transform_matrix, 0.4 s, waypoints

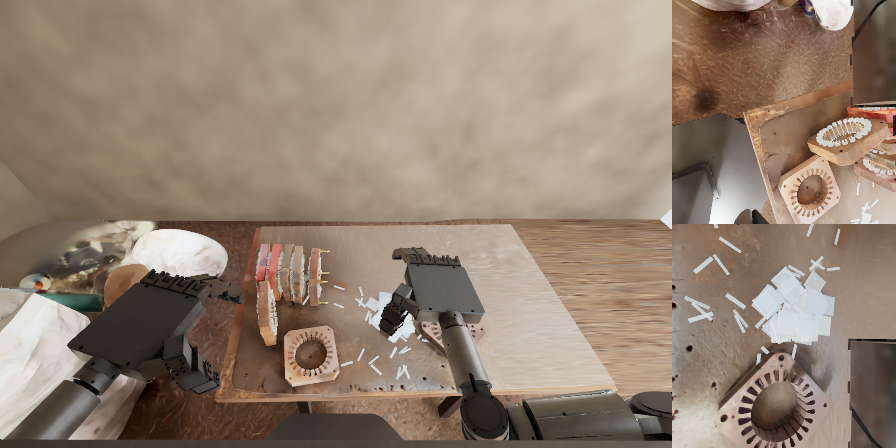R 387 -162 139, -2 17 -99, -70 71 14, 161, tips -101 2 163, -213 -171 120, -191 -196 121, -52 -80 41, -34 -101 42. L 251 231 228, -8 -12 -99, 90 41 -12, 132, tips -106 20 158, -179 163 137, -155 185 137, -47 84 40, -29 104 40. Base. Camera 33 -1 758, 72 0 -70, 0 -100 1
right matrix: -0.718 -0.696 -0.022 0.387 -0.689 0.705 0.169 -0.162 -0.102 0.137 -0.985 0.139; gripper: 0.161; thumb: -0.101 0.002 0.163; index: -0.213 -0.171 0.120; middle: -0.191 -0.196 0.121; ring: -0.052 -0.080 0.041; little: -0.034 -0.101 0.042
left matrix: -0.417 0.905 -0.084 0.251 0.906 0.407 -0.115 0.231 -0.070 -0.124 -0.990 0.228; gripper: 0.132; thumb: -0.106 0.020 0.158; index: -0.179 0.163 0.137; middle: -0.155 0.185 0.137; ring: -0.047 0.084 0.040; little: -0.029 0.104 0.040
base: 0.000 0.000 0.000

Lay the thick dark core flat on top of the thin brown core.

right matrix: -0.953 -0.304 0.001 0.380 -0.304 0.951 0.064 -0.306 -0.020 0.061 -0.998 0.094; thumb: -0.100 0.002 0.163; index: -0.212 -0.171 0.121; little: -0.034 -0.101 0.043
left matrix: -0.417 0.905 -0.083 0.251 0.906 0.407 -0.115 0.231 -0.070 -0.123 -0.990 0.228; gripper: 0.130; thumb: -0.105 0.019 0.158; ring: -0.047 0.084 0.039
base: 0.000 0.000 -0.002
